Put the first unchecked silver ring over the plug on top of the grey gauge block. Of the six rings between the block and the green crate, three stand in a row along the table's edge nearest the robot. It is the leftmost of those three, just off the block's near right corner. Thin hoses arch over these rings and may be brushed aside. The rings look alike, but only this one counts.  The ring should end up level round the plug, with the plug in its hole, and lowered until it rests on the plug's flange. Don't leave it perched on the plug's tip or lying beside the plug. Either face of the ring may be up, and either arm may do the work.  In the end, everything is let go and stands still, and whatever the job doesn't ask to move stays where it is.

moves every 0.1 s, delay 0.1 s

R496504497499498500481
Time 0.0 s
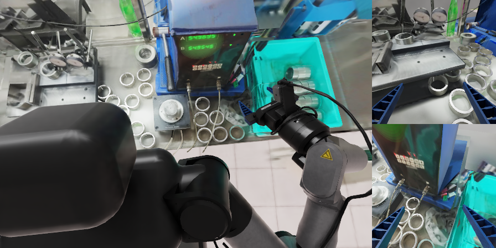C577 R554644306464559572589498546097e562621195 L374677285518529594598501481101e398640167

R492508495499497499481
R490510494499496499489
R490511493499496499500
R491511493498496499500
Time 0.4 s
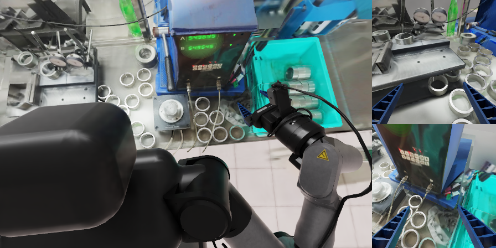C577 R551647304461560570587498550083e561622194 L374677285518529594598501481101e398640167

R491510493498496499500
R491510494498496499500
R490511493499496499500
R490511493499496499500
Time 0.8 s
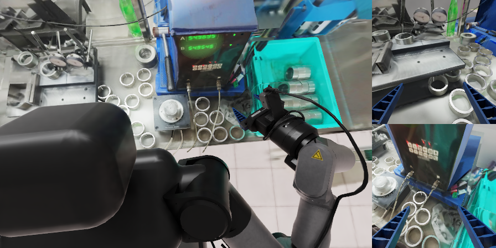C577 R547651301458562566583497555083e561622194 L374677285518529594598501481101e398640167

R491511493498496499500
R491511494498496499500
R491511493498496499500
R491511493498496499500
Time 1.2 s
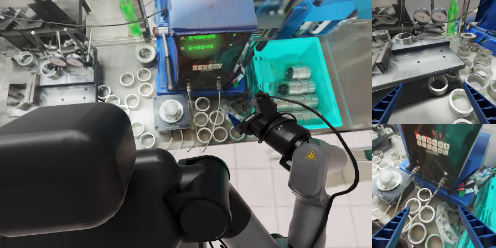C577 R543655298455564562580497561083e559624193 L374677285518529594598501481101e398640167

R491511493499497499500
R491511493499497499500
R491512493498496500500
R491512494498496500500
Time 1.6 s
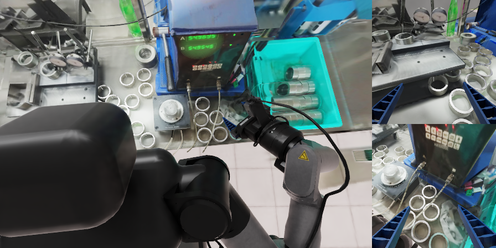C577 R539660296452566559576498565083e558624192 L374677285518529594598501481101e398640167

R491511494498496499500
R490511494499496499500
R491511494499496499500
R491511494498496499500e500495498
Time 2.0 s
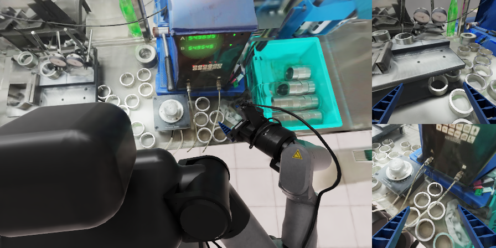C577 R536663294450567555573498568083e558624192 L374677285518529594598501481101e398640167

R491511494498496499500e501494498
R492512493498496499500
R492512494499496499500
R491512494499496499500
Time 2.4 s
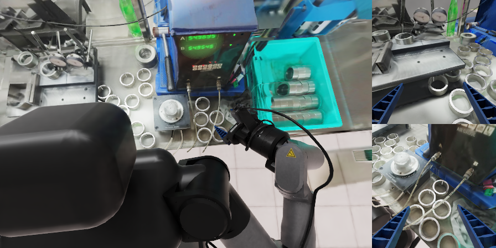C577 R533668292448569551569498572083e558624192 L374677285518529594598501481101e398640167

R491512494499496499500
R491511494499496499500
R492511494498496499500
R492512495498496500500
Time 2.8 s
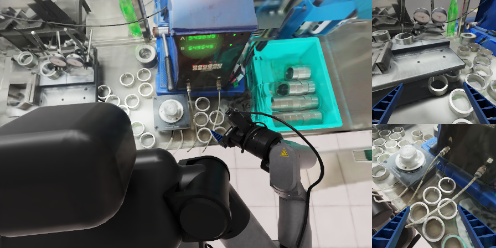C577 R529673289446571546564499577083e558625192 L374677285518529594598501481101e398640167

R492512495499496499500
R493512495499497499500
R492512495499497500500
R492512496499496500500
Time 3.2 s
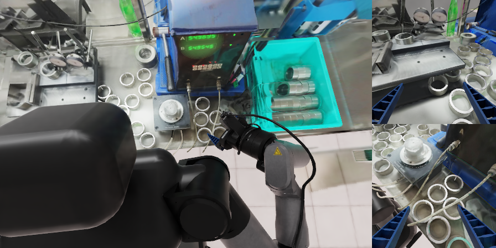C577 R527677287445572543561499579083e558625192 L374677285518529594598501481101e398640167

R493512497499497499500
R494511497499497499500
R495507497
R497507498
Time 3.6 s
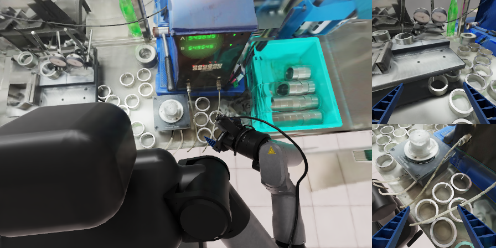C577 R524681286444573540557500582083e558627193 L374677285518529594598501481101e398640167

R498508498500499499500
R497508498499498500500
R497508499
R498508499
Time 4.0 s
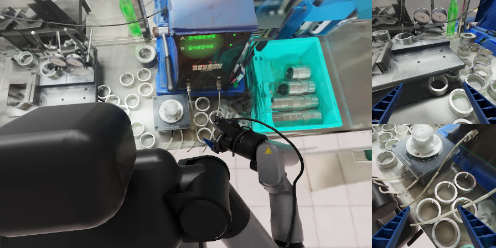C577 R523685285444573538556500583083e558627193 L374677285518529594598501481101e398640167

R498506499500499499500
R498505500
R498505500
R498505499
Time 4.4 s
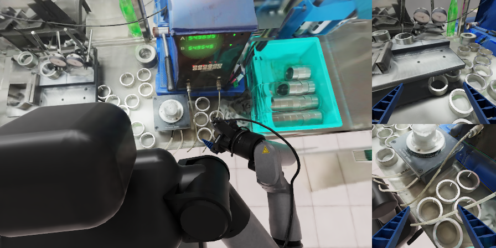C577 R522687284444574537555500584083e557628193 L374677285518529594598501481101e398640167

R499504499500499500500
R499504500
R499504500
R499504499
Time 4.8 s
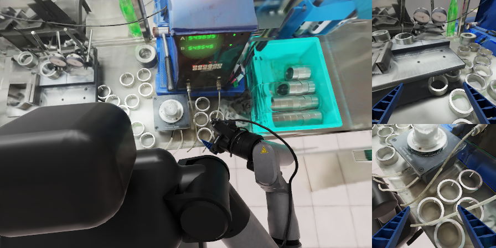C577 R522688284443574537554500584083e557629193 L374677285518529594598501481101e398640167

R500503500
R499503500500499500500
R499504500
R499504499
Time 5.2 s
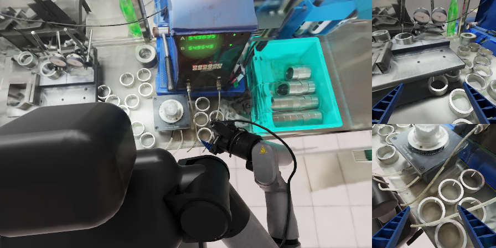C577 R521690284443574536553500585083e557629193 L374677285518529594598501481101e398640167

R500504499
R500504500499500500500
R499504500
R499502500
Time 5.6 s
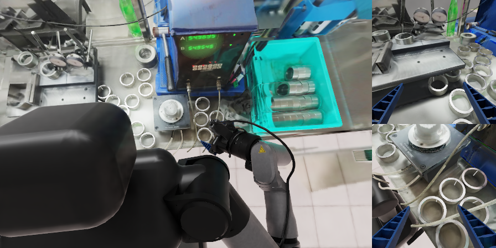C577 R521691283443574535553501585083e557630194 L374677285518529594598501481101e398640167

hold
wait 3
R499506500
R497512500
R496513500
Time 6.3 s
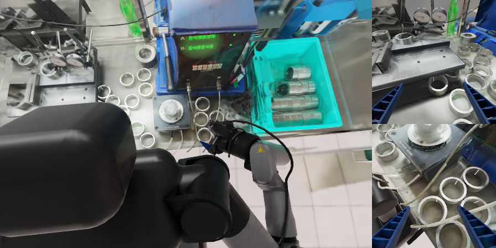C577 R521694283443575535553501585083e557631194 L374677285518529594598501481101e398640167

R496512501
R497511501
R497510500
R498508500
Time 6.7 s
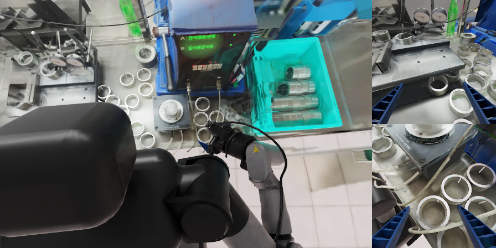C577 R519698284443574535553501585083e556633195 L374677285518529594598501481101e398640167

R499507500
R500507500
R500507500
R500506500
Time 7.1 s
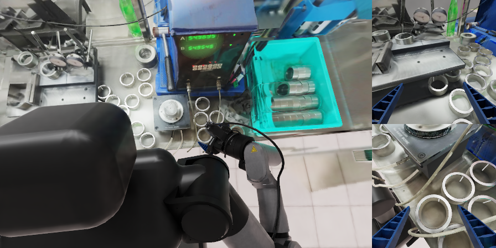C577 R519701284443574535553501585083e555634195 L374677285518529594598501481101e398640167

R500506500
R500506500
R500505500
R500504499
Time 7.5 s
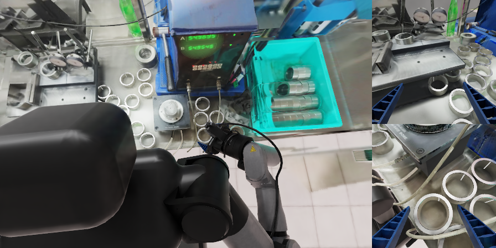C577 R519703284443574535553501585083e555635195 L374677285518529594598501481101e398640167

R500504499
R500505499
R500505499
R501504499
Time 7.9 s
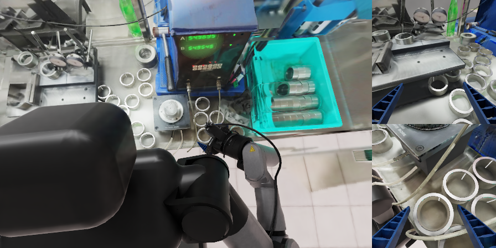C577 R519704284443574535553500585083e554636195 L374677285518529594598501481101e398640167

R501504499
R500505499
R500505499
R501505499
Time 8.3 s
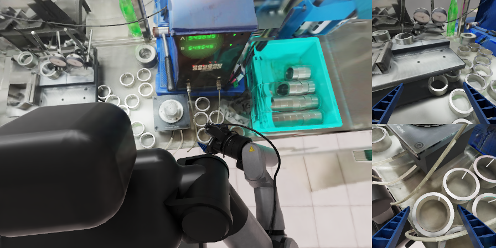C577 R519705284443574536553500585083e554636195 L374677285518529594598501481101e398640167

R501505498
R501505498
R501504498499499499470
R501503497499499499469
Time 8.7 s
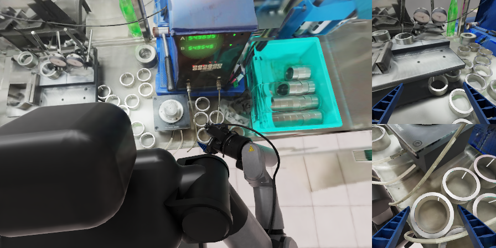C577 R519706284443574536553500585071e554637196 L374677285518529594598501481101e398640167

R501502497499500500482
R501502497499500500486
R501502497499500500486
R501502497499500500486
R501502497
R501502497
R501502497
R501502497
R501502497
R501502497
R501502497
R501502497
R501488497
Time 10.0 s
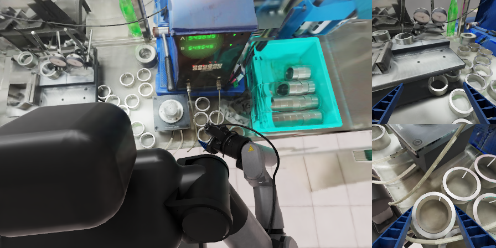C577 R519706284443574535553500585067e555635196 L374677285518529594598501481101e398640167

R501474497
R500460499501496500490
R500454500501492499490
R496450503500491499490
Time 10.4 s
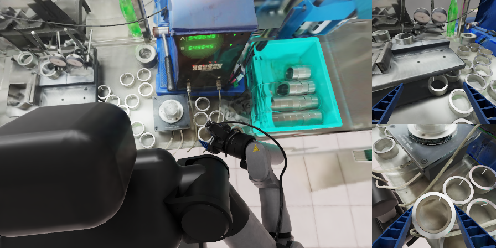C577 R519692283441574532549501587067e559631197 L374677285518529594598501481101e398640167

R492448506500490499490
R481454512501489499490
R472460519502489499490
R475475515502491500490e525485535
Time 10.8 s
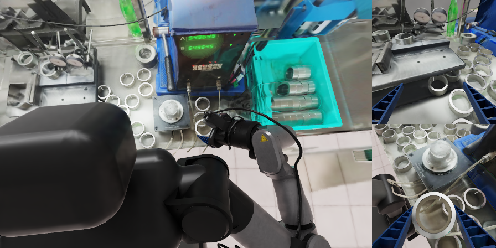C577 R510673289437574523536501593067e569624207 L374677285518529594598501481101e398640167

R483488511502494500490e516487524
R487496506
R487495507500497500490
R487495507500497500490
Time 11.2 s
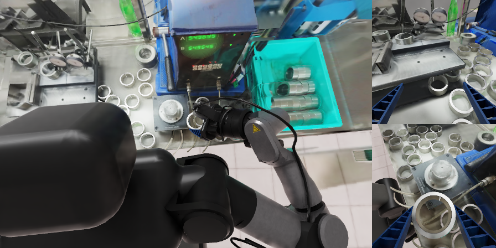C577 R506671291436574521532501595067e574622216 L374677285518529594598501481101e398640167

R487495508501497500490
R487496507501497500490
R490496505
R489498506
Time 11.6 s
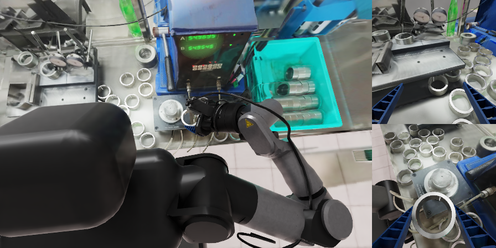C577 R501669294436574519530501596067e577620224 L374677285518529594598501481101e398640167

R488499507
R486499507500498500490
R486499508
R487499508
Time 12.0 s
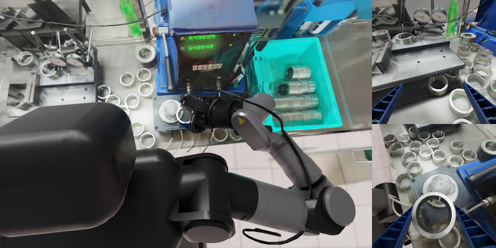C577 R496669297436574518529501596067e578619231 L374677285518529594598501481101e398640167

R488499508
R489498507
R490498506501498500490
R491499506
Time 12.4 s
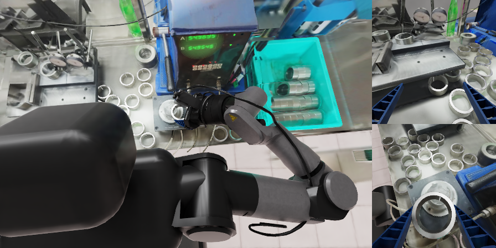C577 R492669299436574518528501596067e579617237 L374677285518529594598501481101e398640167

R492500506
R492500505
R493500504
R494500504
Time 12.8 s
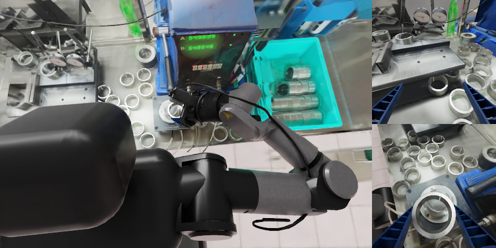C577 R489670301436574518527501596067e579616241 L374677285518529594598501481101e398640167

R495500504
R495499504
R495499504
R496499504
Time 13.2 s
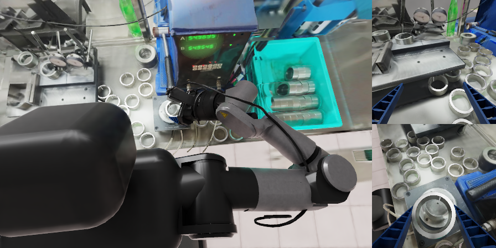C577 R487670302436574518527501596067e579616245 L374677285518529594598501481101e398640167

R496500503
R496500503
R497499502
R497499503
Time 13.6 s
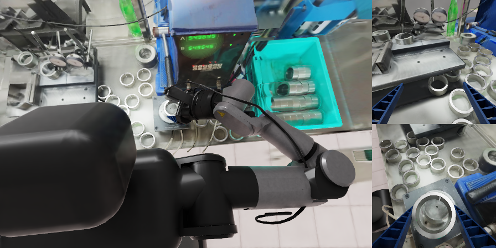C577 R485670303436574518527501596067e579616247 L374677285518529594598501481101e398640167

R497499503
R496499503
R496500503
R497500503
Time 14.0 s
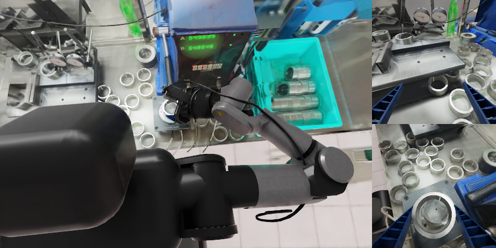C577 R484670304436574518527501596067e578616248 L374677285518529594598501481101e398640167

R497499503
R497499503
R497499502
R498499501
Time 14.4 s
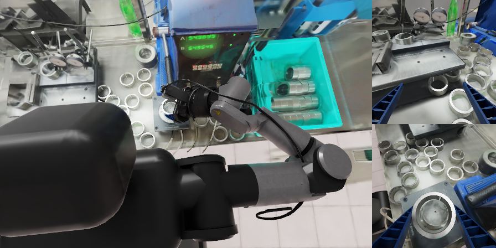C577 R483670304436575518527500596067e578617250 L374677285518529594598501481101e398640167

hold
hold
hold
R499501501
R499502501
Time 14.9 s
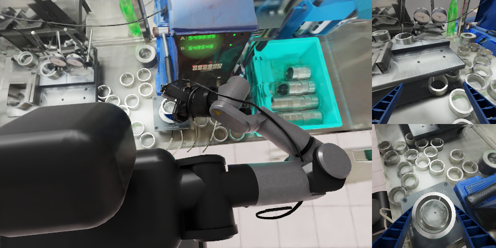C577 R483671305436574518527500596067e578617250 L374677285518529594598501481101e398640167

R500503502
R500503502
R500503502
R499502501
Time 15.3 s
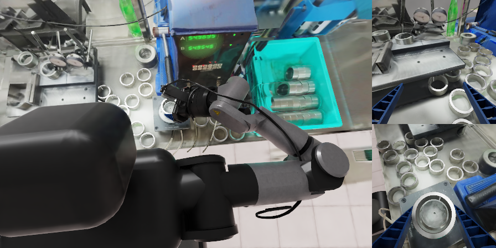C577 R483672305436574518527500596067e578618250 L374677285518529594598501481101e398640167

R499502501
R500503501
R500503501
R500503501
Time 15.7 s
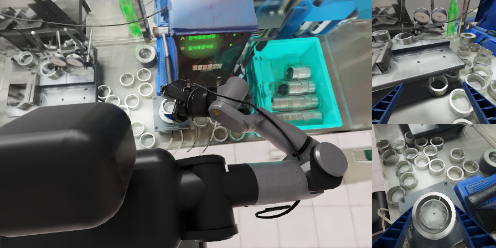C577 R483673305436574518527500596067e577619250 L374677285518529594598501481101e398640167

R500504500
R500504501
R500504500
R500503500
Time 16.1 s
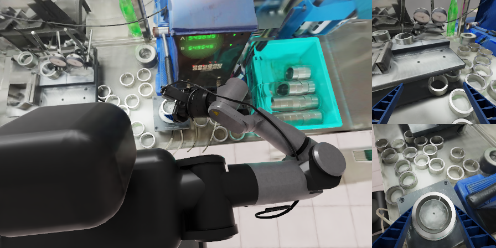C577 R483674305436574518527500596067e577620250 L374677285518529594598501481101e398640167

R500503500
R500504500
R500504500
R500504500
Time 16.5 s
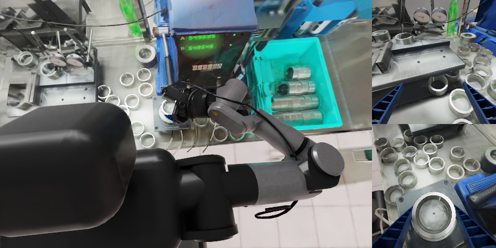C577 R483675305436574518527500596067e577620250 L374677285518529594598501481101e398640167

R501504501
R501504500
R500504500
R500504500
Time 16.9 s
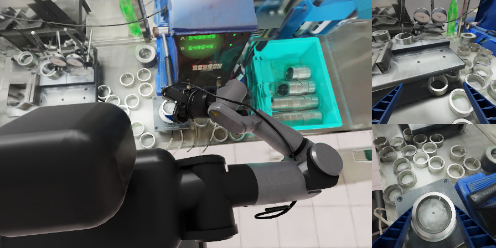C577 R483677305436574518527500596067e577621250 L374677285518529594598501481101e398640167

R500503500
R500503501
R500504500
R500504500
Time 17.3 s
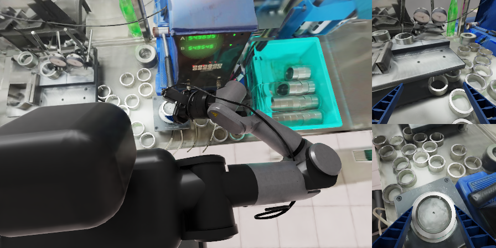C577 R483678305436574518527500596067e577622250 L374677285518529594598501481101e398640167

R500504500
R500504500
R500504500
R500504500
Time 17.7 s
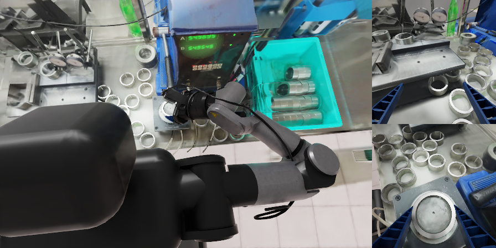C577 R483680305436574518527500596067e576623249 L374677285518529594598501481101e398640167

R500503500
R500503500
R500504500
R500504500
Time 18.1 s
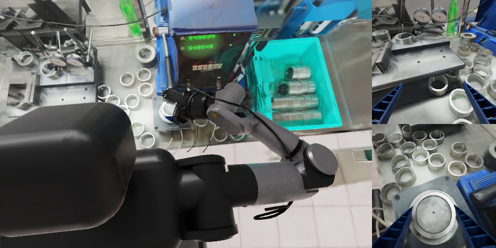C577 R483681305436574518527500596067e576624249 L374677285518529594598501481101e398640167

R500504500
R501503500
hold
hold
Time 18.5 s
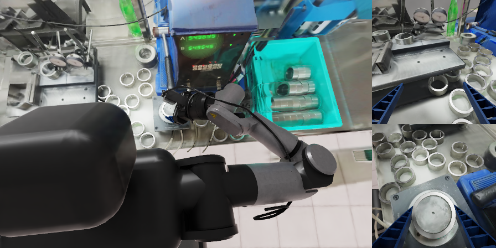C577 R482682305435574518527500596067e576624249 L374677285518529594598501481101e398640167

hold
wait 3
R501501500499500499518
R501501500499500499518
R499499500500500500514
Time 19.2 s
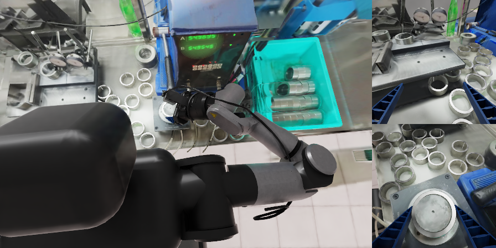C577 R483682305436575518527501596083e576624249 L374677285518529594598501481101e398640167

hold
hold
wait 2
R504488499
R508476498
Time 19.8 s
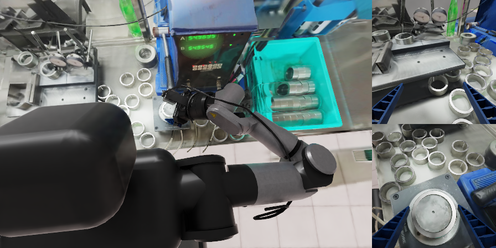C577 R483680305435574517527501596084e577622248 L374677285518529594598501481101e398640167

R514470497
R518468495
R524466493
R527464493
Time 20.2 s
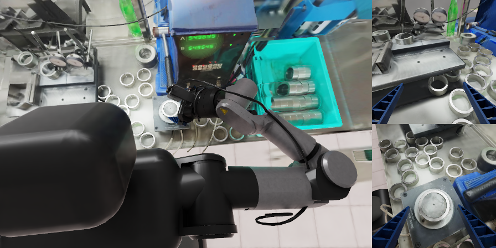C577 R490667303435574517527501596084e579615244 L374677285518529594598501481101e398640167

R517479497
R506494501
hold
hold
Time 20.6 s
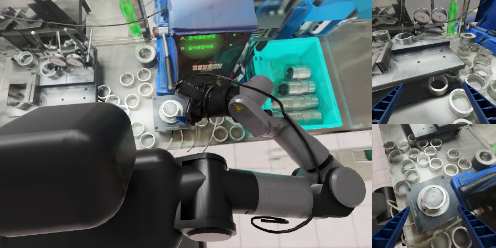C577 R494661302436575518527500596084e580613239 L374677285518529594598501481101e398640167

hold
hold
hold
hold
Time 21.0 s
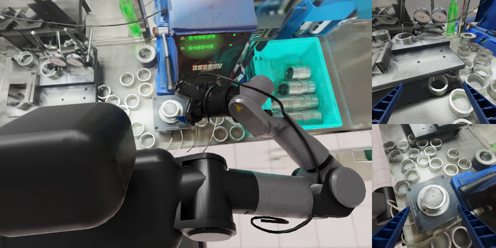C577 R494662302436575518527500596084e580613239 L374677285518529594598501481101e398640167

hold
hold
hold
hold
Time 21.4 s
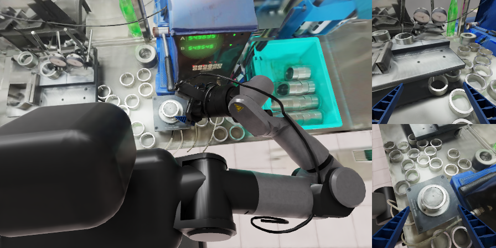C577 R494662302436575518527500596084e580613239 L374677285518529594598501481101e398640167

hold
hold
hold
